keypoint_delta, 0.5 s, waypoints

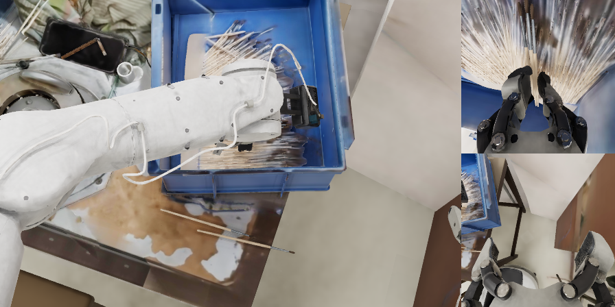R 346 718 173, 16 60 78, 98 -1 -19, 120. L 20 937 384, -2 97 24, 9 24 -97, 7. Camera 1008, 0 94 34, 100 0 0

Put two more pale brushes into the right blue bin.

L500498500501503488499497513
